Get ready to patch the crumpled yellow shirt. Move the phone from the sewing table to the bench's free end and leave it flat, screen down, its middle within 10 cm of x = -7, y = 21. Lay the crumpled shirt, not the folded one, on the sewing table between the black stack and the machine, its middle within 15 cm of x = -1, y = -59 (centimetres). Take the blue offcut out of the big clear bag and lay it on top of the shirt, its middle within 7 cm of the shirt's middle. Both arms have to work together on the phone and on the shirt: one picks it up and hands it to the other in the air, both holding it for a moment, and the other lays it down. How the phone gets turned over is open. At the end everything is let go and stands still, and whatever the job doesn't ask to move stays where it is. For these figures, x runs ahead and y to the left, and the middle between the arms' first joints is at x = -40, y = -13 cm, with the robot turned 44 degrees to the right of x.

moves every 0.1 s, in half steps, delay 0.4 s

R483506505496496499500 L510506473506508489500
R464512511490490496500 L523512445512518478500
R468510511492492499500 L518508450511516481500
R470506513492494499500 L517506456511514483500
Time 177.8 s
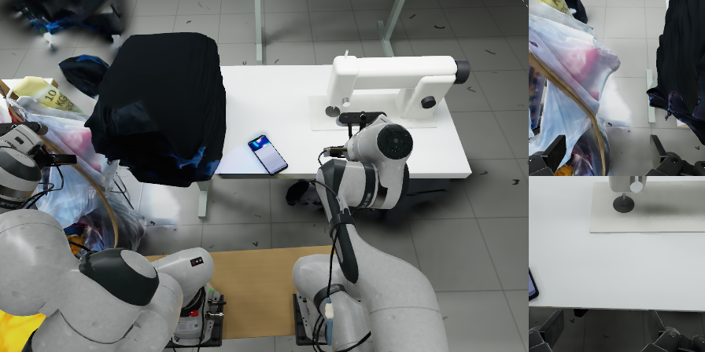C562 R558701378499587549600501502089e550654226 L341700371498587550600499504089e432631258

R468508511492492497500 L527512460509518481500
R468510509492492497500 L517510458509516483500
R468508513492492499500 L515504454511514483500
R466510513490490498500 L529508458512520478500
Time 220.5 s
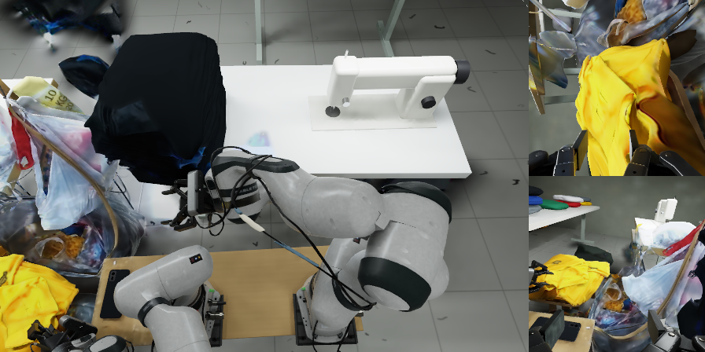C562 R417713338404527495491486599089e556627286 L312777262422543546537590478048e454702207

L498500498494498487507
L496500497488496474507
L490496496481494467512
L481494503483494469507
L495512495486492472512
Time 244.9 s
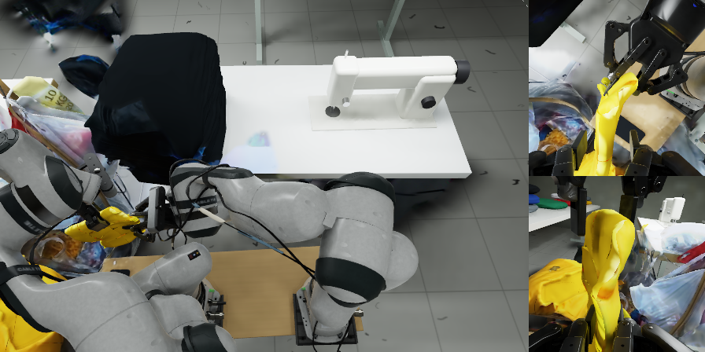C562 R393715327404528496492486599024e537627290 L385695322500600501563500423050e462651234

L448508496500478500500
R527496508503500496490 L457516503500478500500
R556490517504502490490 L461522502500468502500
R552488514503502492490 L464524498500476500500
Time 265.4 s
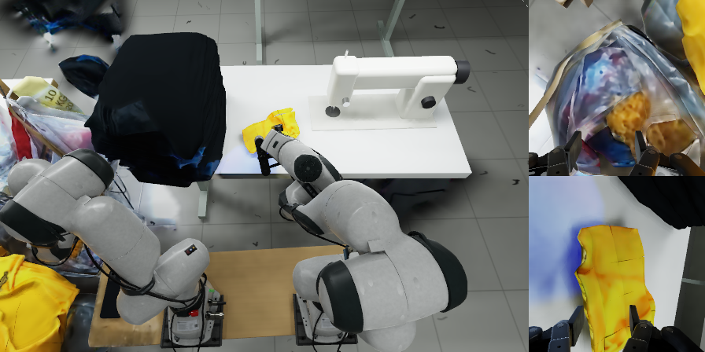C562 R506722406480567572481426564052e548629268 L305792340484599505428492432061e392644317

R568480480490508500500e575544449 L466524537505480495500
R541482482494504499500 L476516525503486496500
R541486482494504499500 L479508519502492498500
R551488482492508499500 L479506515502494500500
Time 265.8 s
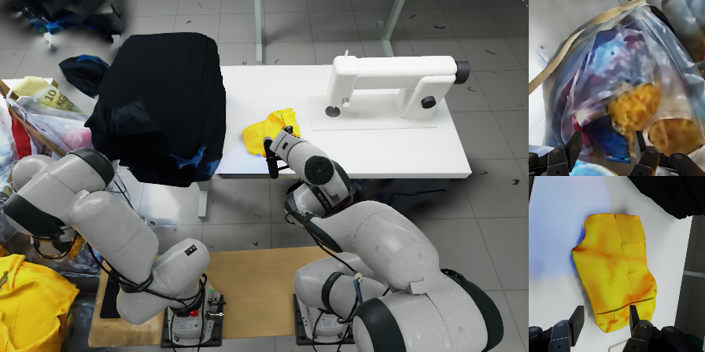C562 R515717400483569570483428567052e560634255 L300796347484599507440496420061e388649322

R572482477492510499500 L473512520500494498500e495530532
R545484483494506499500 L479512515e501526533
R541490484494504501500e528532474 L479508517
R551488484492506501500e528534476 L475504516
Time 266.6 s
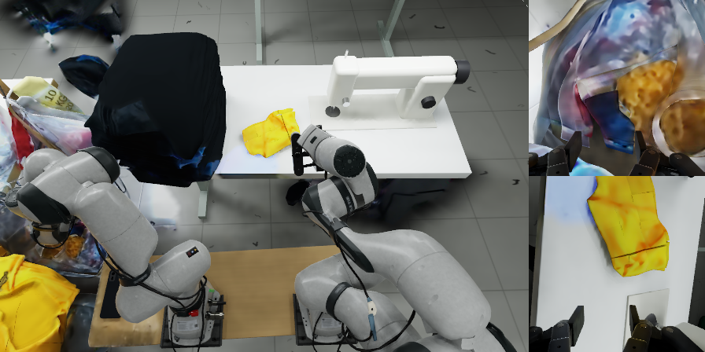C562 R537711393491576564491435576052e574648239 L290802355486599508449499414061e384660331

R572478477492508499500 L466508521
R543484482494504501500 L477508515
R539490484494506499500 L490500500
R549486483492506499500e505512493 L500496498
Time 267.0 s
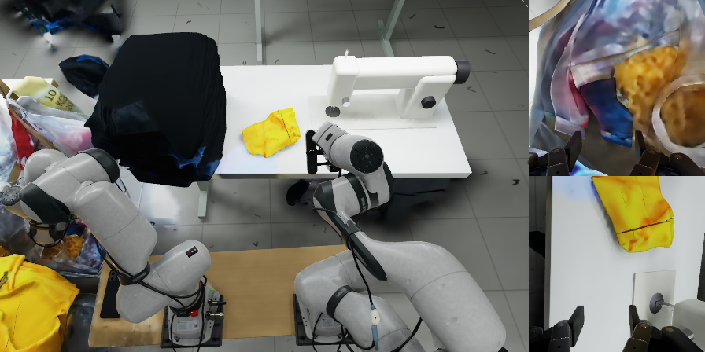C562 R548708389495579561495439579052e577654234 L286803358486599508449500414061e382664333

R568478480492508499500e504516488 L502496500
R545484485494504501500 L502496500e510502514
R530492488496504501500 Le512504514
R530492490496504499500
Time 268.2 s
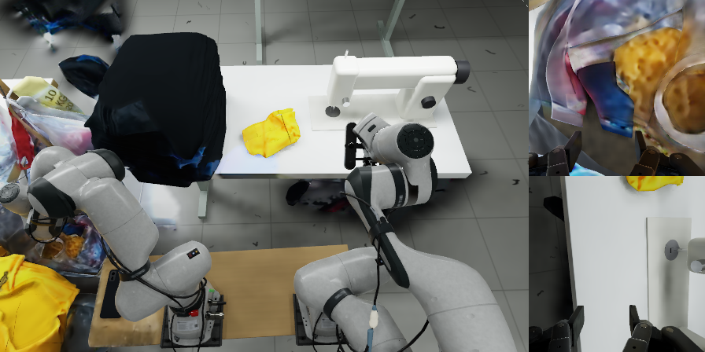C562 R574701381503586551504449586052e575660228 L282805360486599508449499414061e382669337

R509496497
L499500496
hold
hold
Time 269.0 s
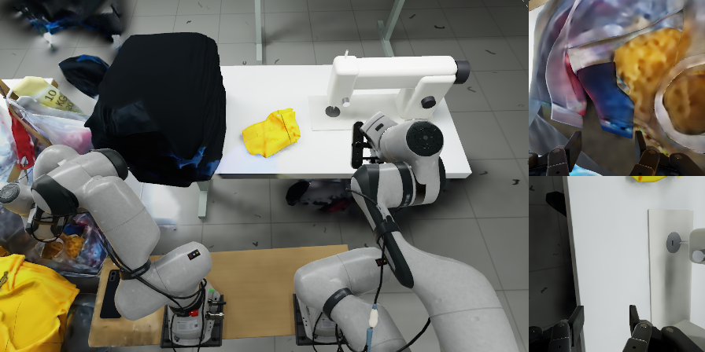C562 R578700380504587550505450586052e575660227 L282805360486599508449500414061e383670338

L486526496502504502500
L483536495502504502495
L482536499502502500495
L488528502
L493526503
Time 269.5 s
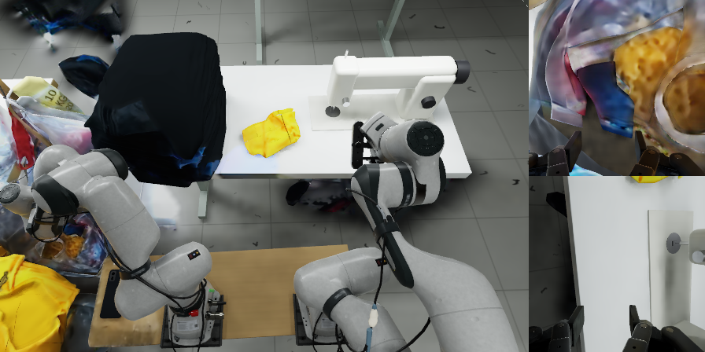C562 R578700380503587550505450586052e575660227 L281806360486599508448499414061e383670338

L495516503
L495514503
L495514503
L496518501
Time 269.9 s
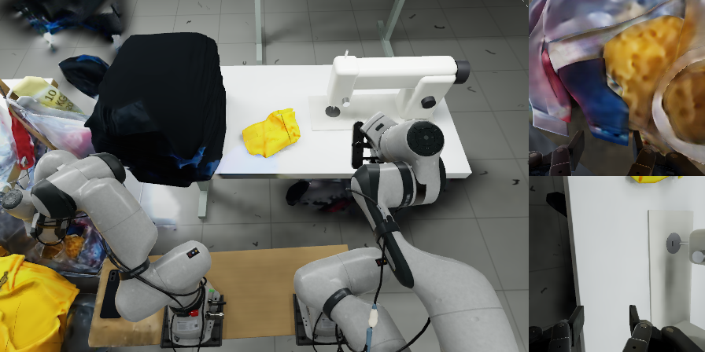C562 R578700380503587550505450586052e575660227 L279812359485599509447500415056e379675338

L495518503
L495516503
L495518503
L496516501
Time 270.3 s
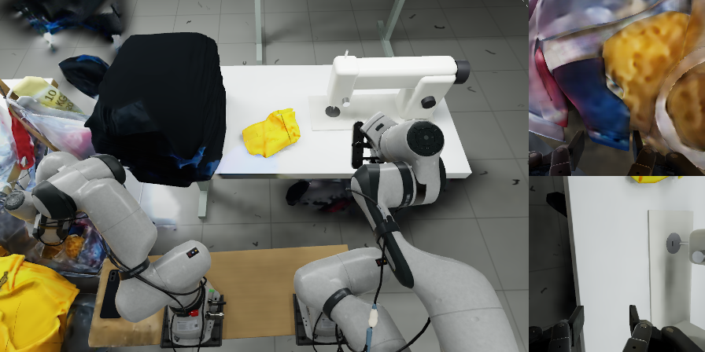C562 R578700380503587550505450586052e575660227 L279815359485599509447500415056e378677339

L496508501
hold
L498500502502502500460
L500500502500502500460
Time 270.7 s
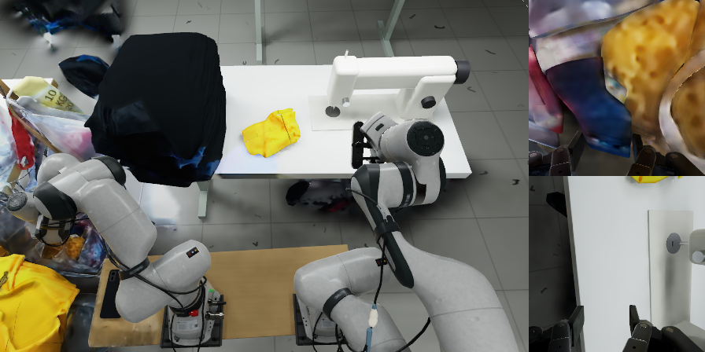C562 R578700380503587550505450586052e575660227 L278818359485599509447500415056e377680339

L500500500500500500460
L500500500500500500460
L500500500500500500461
L500500500500500500461
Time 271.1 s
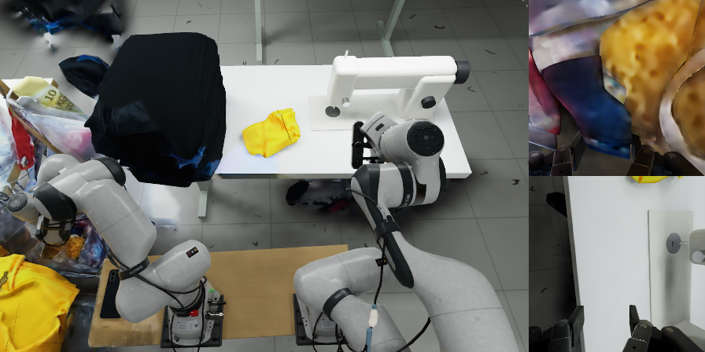C562 R578700380503587550505450586052e575660227 L278818360485598509447500415048e377680339

L500500500500500500461
hold
hold
hold
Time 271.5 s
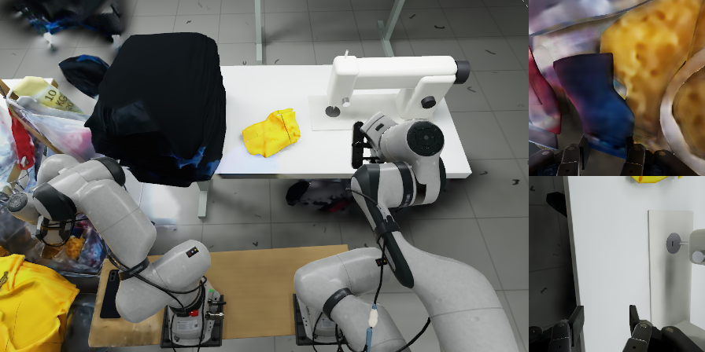C562 R578700380503587550505450586052e575660227 L278818360485598509447500415040e377680339

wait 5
L500470498
L500440498
L522422487498504498490
L546430477498508498490
L560454467498512500490
L560464467498512502490
L551474471498510500490
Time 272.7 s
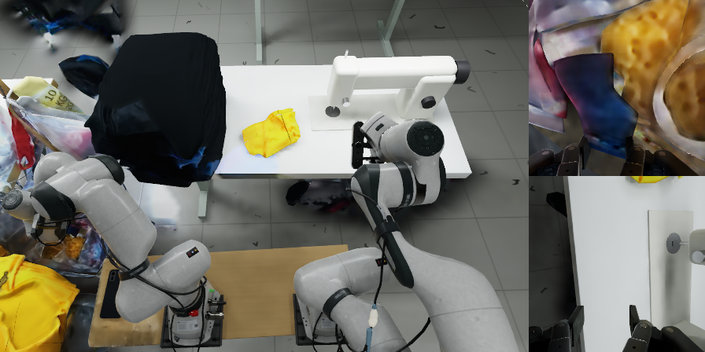C562 R578700380503587550505450586052e575660227 L278811360485598510446500416040e379675337

L551472471498510500490
L556468468498512500490
L554468468498510500490
L555468472498510500490
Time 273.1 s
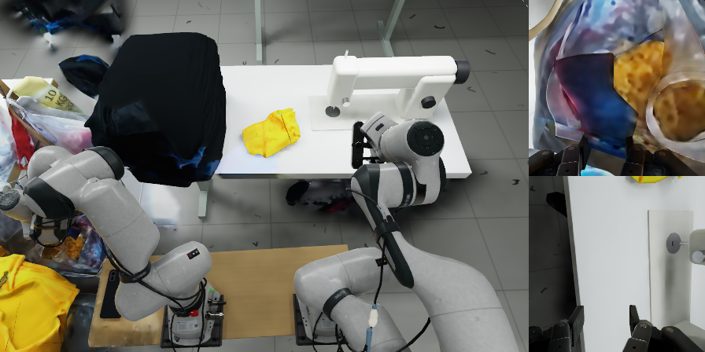C562 R578700380503587550505450586052e575660227 L288801354486599510440500420040e386661334

L555470472498512500490
L553470474498512500490
L565460474498514500490
L577452473496518499490
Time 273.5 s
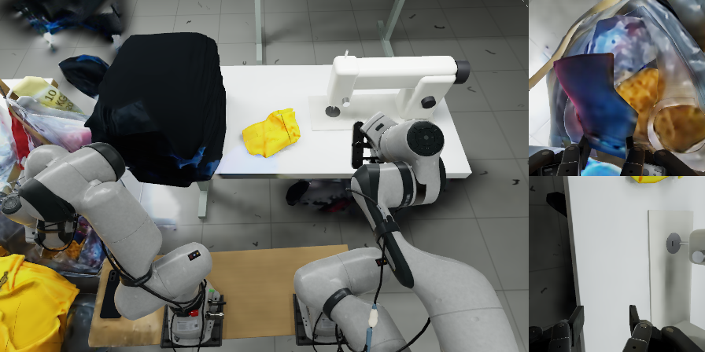C562 R578700380503587550505450586052e575660227 L299795349487599510434499425040e392652329

L596440479498522498490
L600434483499522496490
L599432487497522495490
L601434487497522495490
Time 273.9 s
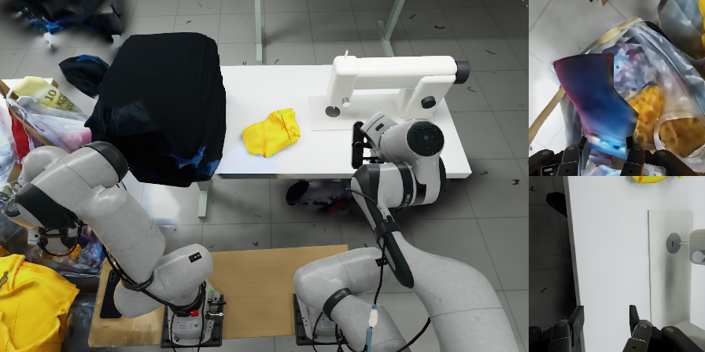C562 R578700380503587550505450586052e575660227 L310788344489599510426498432040e399643321

L601432489497522495490
L601432487497524495490e552490320
L603430488497524495490e568504347
L603434490497522495490
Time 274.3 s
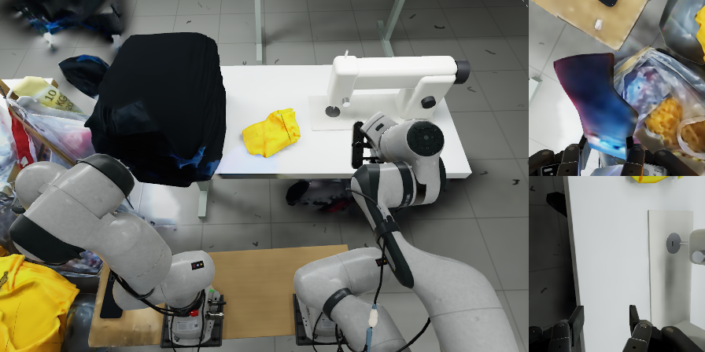C562 R578700380503587550505450586052e575660227 L330775342492599510416499446040e413631300

L586454491497520493490
L573466497497518493490
L567474498499516494490e550514463
L549484499499510496490e545506487
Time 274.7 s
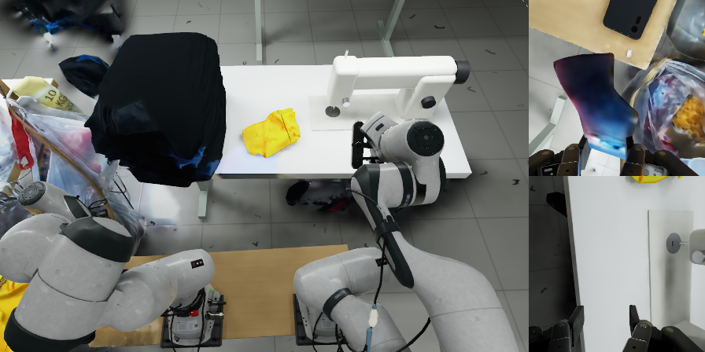C562 R578700380503587550505450586052e575660227 L350760340496599509408500462040e424629268

L551488498501510494490
L561488499501516492490
L580480504502518490490
L557486501501512494490e536514479
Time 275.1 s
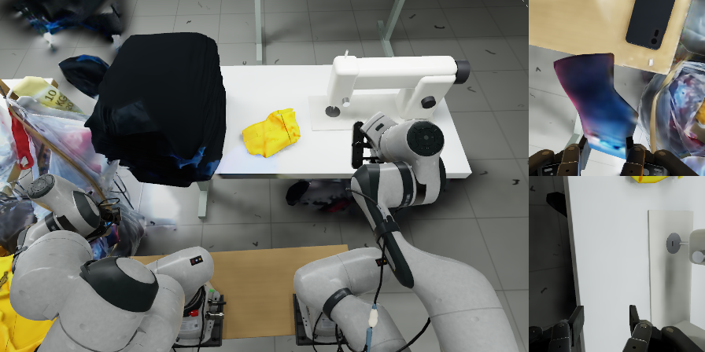C562 R578700380503587550505450586052e575660227 L364753340501600508404503473040e434632254

L554492502499512492490e531508493
L562496502499516492490
L580490506500520488490
L556490505501512492490
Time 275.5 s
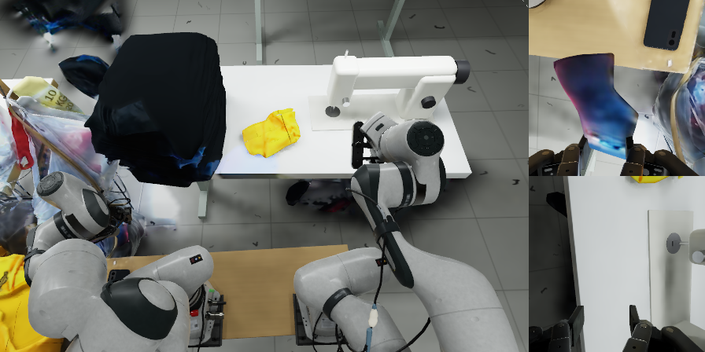C562 R578700380503587550505450586052e575660227 L376750340505600508402506483040e440636247

L554492502501512492490e513516480
L562492504501516492490e516518478
L583490503502518488490
L554492502501512492490
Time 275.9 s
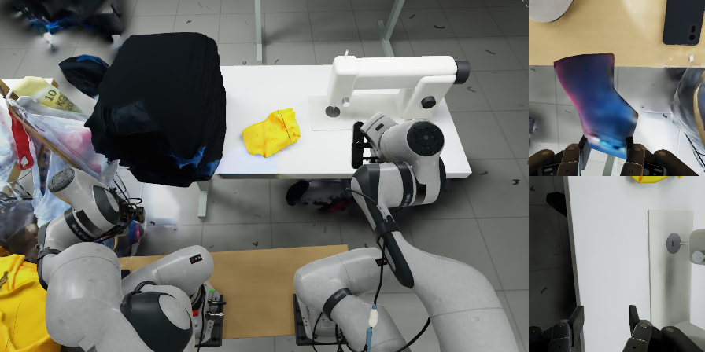C562 R578700380503587550505450586052e575660227 L388748341511599507401511494040e445639243

L556494505501514492490
L564492504499516492490
L584488505500518488490
L556490503501512492490e499514484
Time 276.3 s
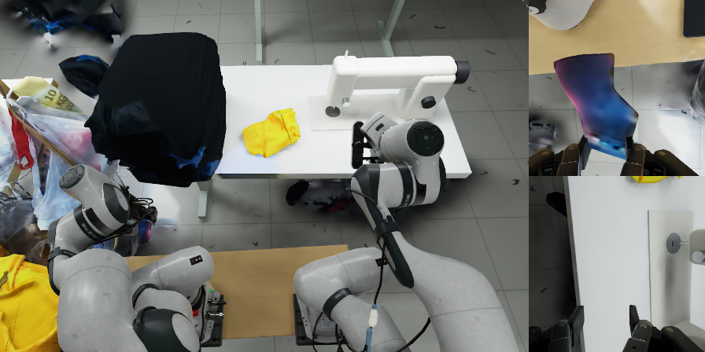C562 R578700380503587550505450586052e575660227 L399746341516599506401515505040e447643238

L554492502501512492490e500512488
L562492502501516492490
L582490505502518490490
L558492505501512492490
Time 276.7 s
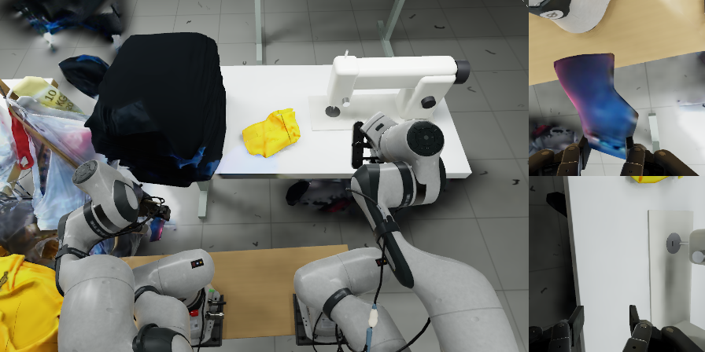C562 R578700380503587550505450586052e575660227 L412744342521598504403520516040e444647232

L556494503501510492490
L562492504503512492490
L582488505505514493490e485520479
L558492503503508494490e496512487
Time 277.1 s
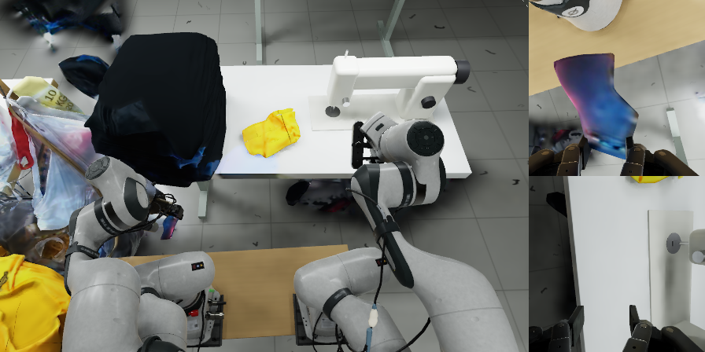C562 R578700380503587550505450586052e575660227 L423742343525597503406524526040e442649229

L552494502503506494490
L562494504505510495490
L584490507507512493490
L558494505505506495490
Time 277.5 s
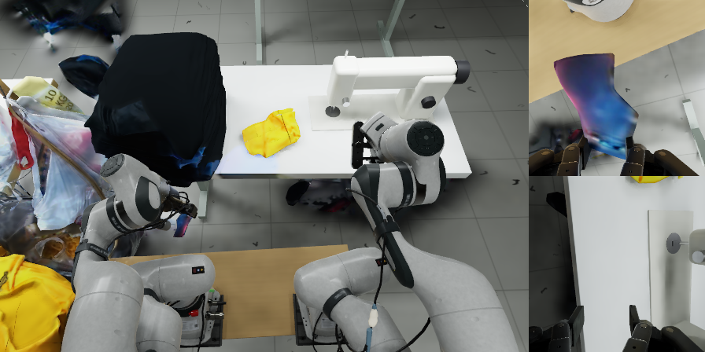C562 R578700380503587550505450586052e575660227 L435741344529596503410526534040e438652226

L550496506505506497490
L560494503505508495490
L584488505507510493490
L556492505505506495490
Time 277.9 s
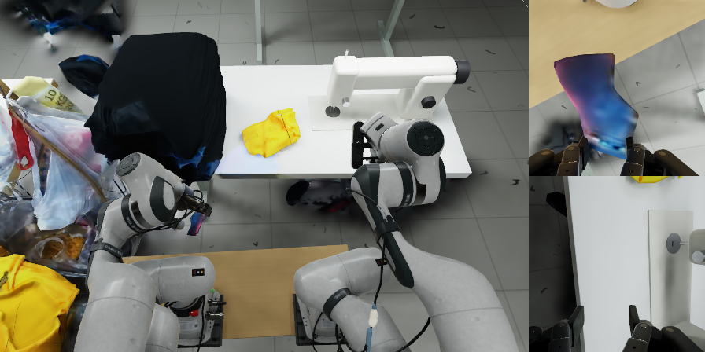C562 R578700380503587550505450586052e575660227 L448739345532595504413527540040e438654224

L554494504505506495490
L566494506505510495490
L584492507507512495490
L556494505503506496490
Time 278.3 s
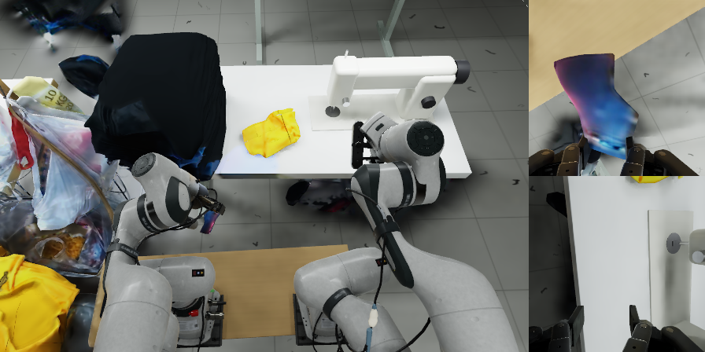C562 R578700380503587550505450586052e575660227 L459737346534594507416527546040e440656223

L551492508505506495490e504488511
L561488511507508495490e512484514
L578486516507510495490
L553492510503506496490
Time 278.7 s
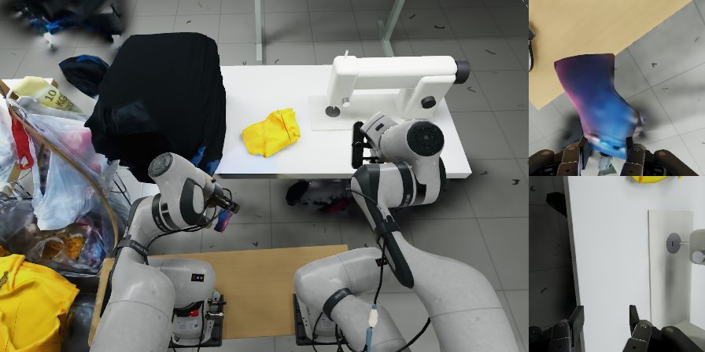C562 R578700380503587550505450587052e575660227 L471736347536593508419527552040e435654223

L548488520505506497490
L552482528508506499490
L569476535510508500490e523468536
L547486523504504499490e522478526
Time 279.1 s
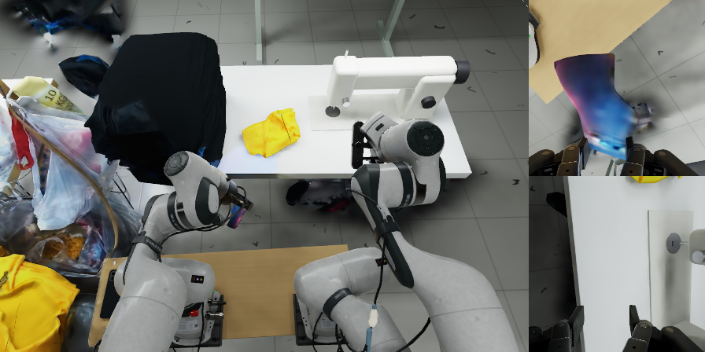C562 R578700380503587550505450586052e575660227 L482734350538592510422526557040e435652226

L534484532506502499490
L536478542510504500490
L553470553512506502490
L535484534506504501490
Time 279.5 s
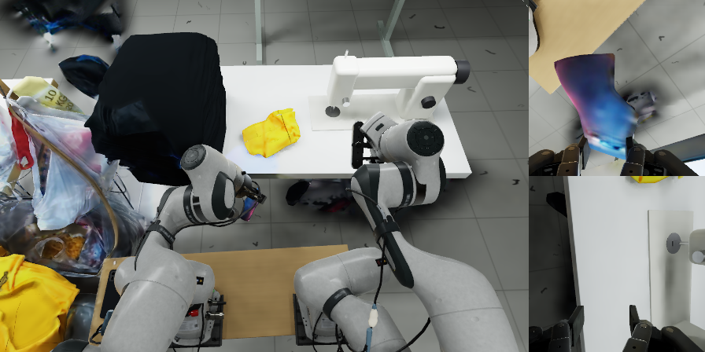C562 R578700380503587550505450586052e575660227 L493730355538591514425522562040e436646232

L527482537506502503490
L532478543508502503490
L543470559510502504490
L528484541
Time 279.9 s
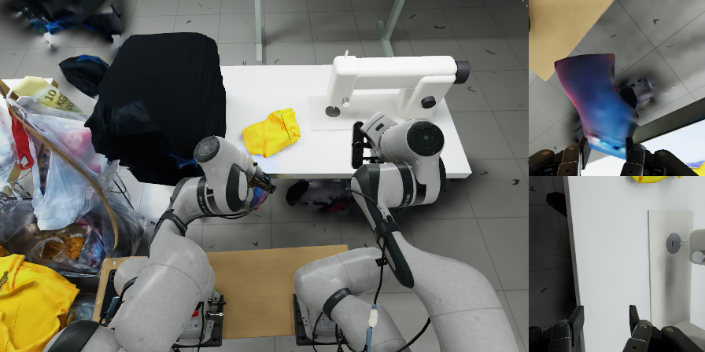C562 R578700380503587550505450586052e575660227 L499726363538591519426517565040e440642238

L518486541505500505490
L519482549507498507490e531490533
L526474569509496509490e541486549
L515486549503498505490
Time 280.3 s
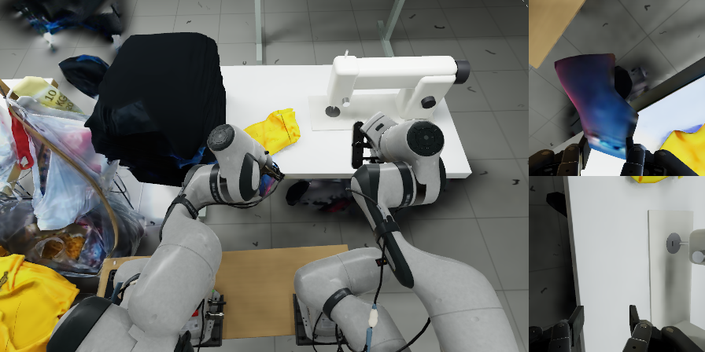C562 R578700380503587550505450586052e575660227 L506721373535590525426511567040e445637246

L507488546503496507490
L504486553503494509490
L507480574504492511490
L506488552501494506490
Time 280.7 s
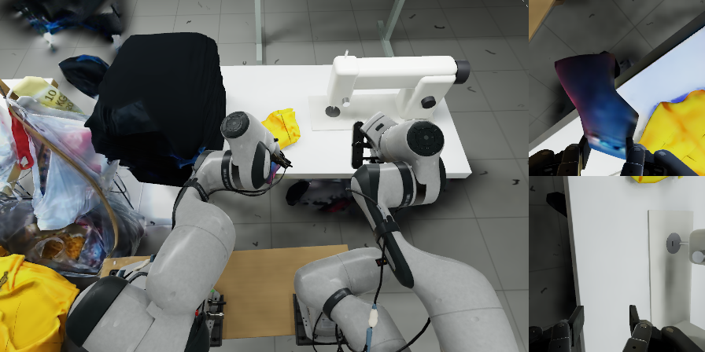C562 R578700380503587550505450586052e575660227 L510718384530591530425503566040e450635253

L501490547501494508490e535502534
L502488553502492510490e545508533
L501482573502490512490
L502488551501494506490
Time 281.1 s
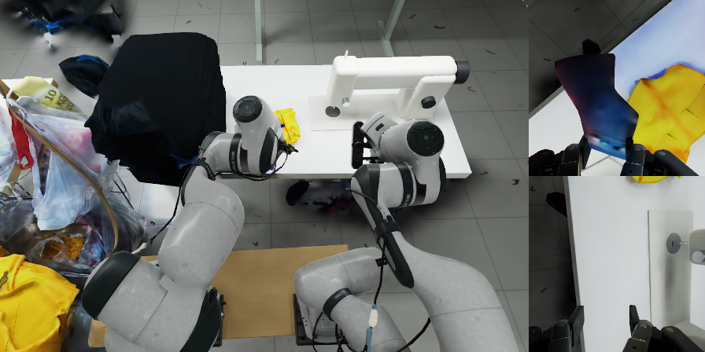C562 R578700380503587550505450586052e575660227 L510715395523591534423496563040e455633262

L503494549501496506490
L499498557501494508490e542514541
L501496571501494508490e557520551
L500498551499496506490
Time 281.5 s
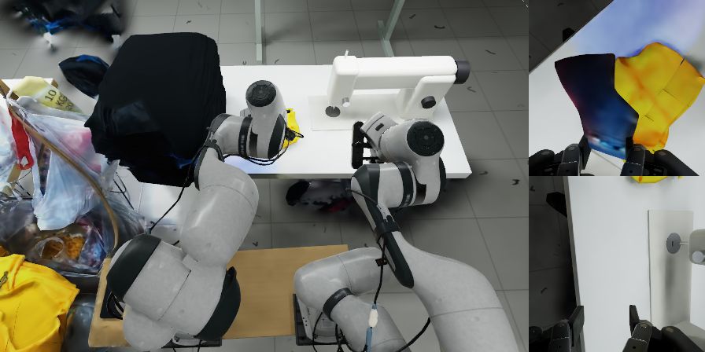C562 R578700380503587550505450586052e575660227 L510712407514592537420489559040e462633270

L503506535
L502512529
L496514536e535520524
L500508528e545526513
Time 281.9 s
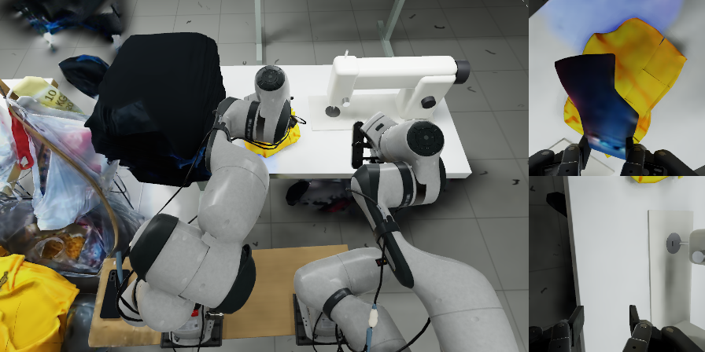C562 R578700380503587550505450586052e575660227 L509711418508592538418484556040e468635279

L505508519
L508506513
L498502516e515510508
L498504514e523516506
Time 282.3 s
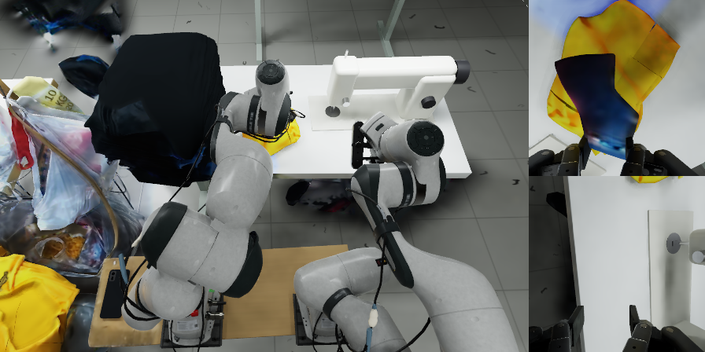C562 R578700380503587550505450586052e575660227 L508714426507592539418483555040e471636285

L504506511
L504504511
L498498510
L501498504e512508500
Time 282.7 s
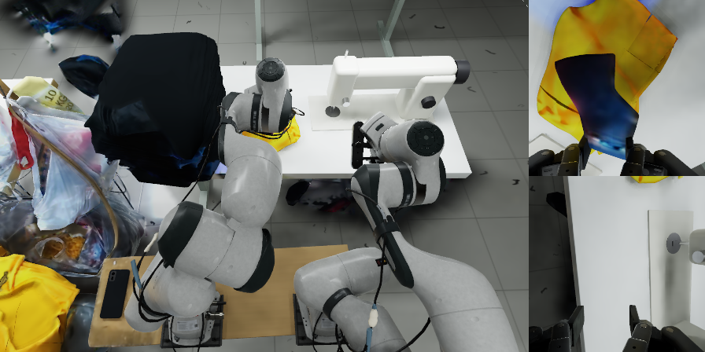C562 R578700380503587550505450587052e575660227 L508715429507592539418483555040e477640287

L506498499e513510494
L504498499
L502496498
L502496498
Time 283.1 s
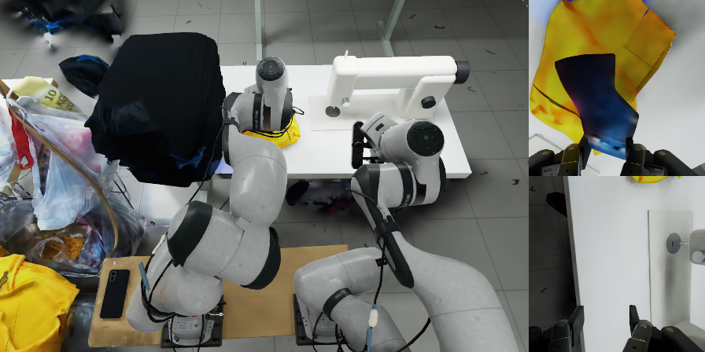C562 R578700380503587550505450587052e575660227 L508716431507592539418483555040e480642288

hold
hold
hold
hold
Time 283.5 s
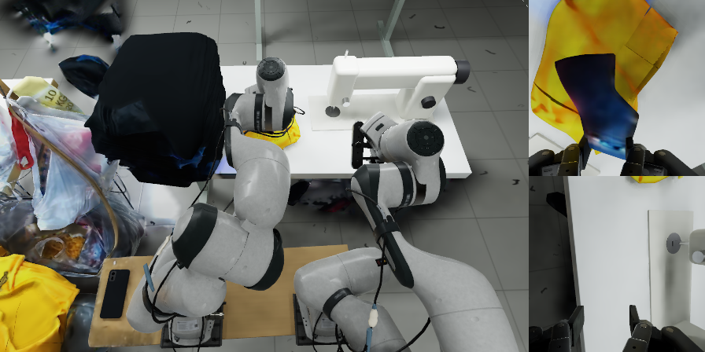C562 R578700380503587550505450587052e575660227 L508716431507592539418483555040e481643288

hold
L500506500504500501490
L498512500
L498512498504500499490
L500512498504500499490
L500512500506500499490e512510488
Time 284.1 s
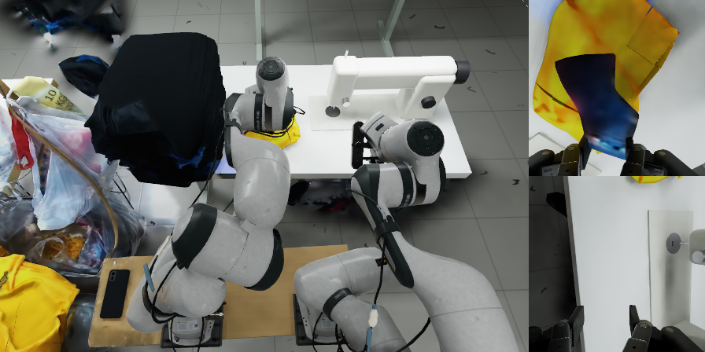C562 R578700380503587550505450586052e575660227 L509716431507592539418483555040e481643288

L500512498e514512488
L498512500504500499490
L500510498504502499490
L498510500
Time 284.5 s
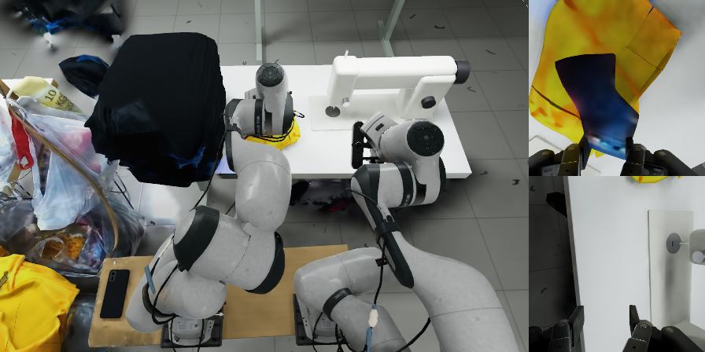C562 R578700380503587550505450586052e575660227 L509718430507591541418482554040e482643286

L500512498504500499490
L502514498
L500514498
L500512498
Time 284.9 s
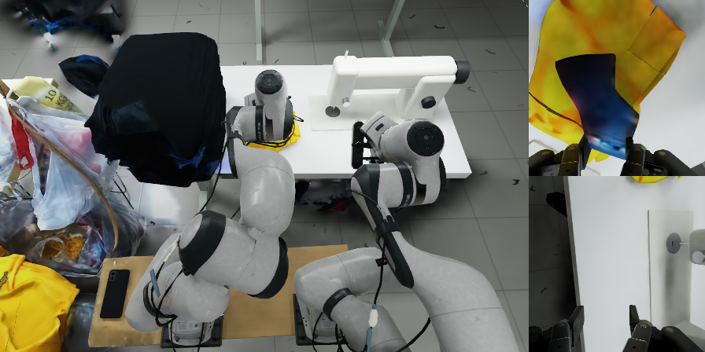C562 R578700380503587550505450587052e575660227 L508721430508590544418481554040e484645285

L500512500
L500512500
L500514500
L498516498
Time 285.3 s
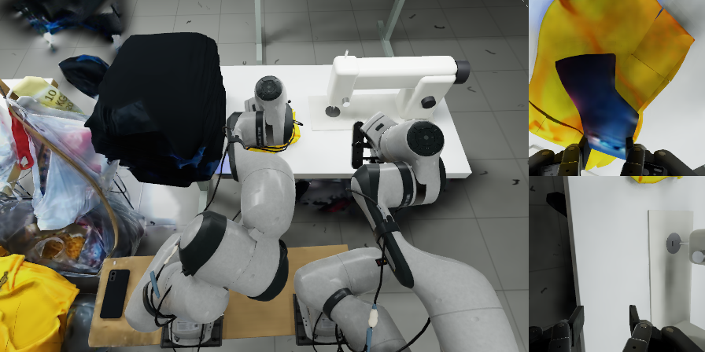C562 R578700380503587550505450587052e575660227 L508723430508589545418480554040e484645284

L498518498
L497522495
L500500500500500500490
hold
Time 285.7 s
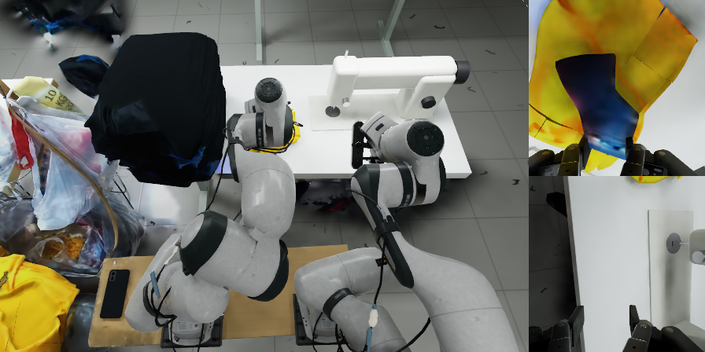C562 R578700380503587550505450587052e575660227 L508724430508589545418480554040e484645284

hold
hold
hold
hold
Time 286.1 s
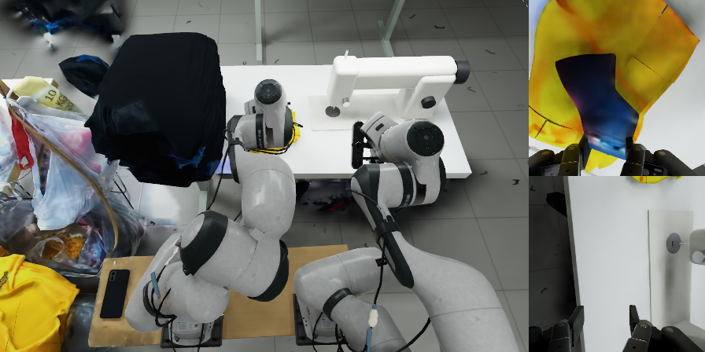C562 R578700380503587550505450587052e575660227 L508724430509588546418480553040e484645284

hold
hold
hold
hold
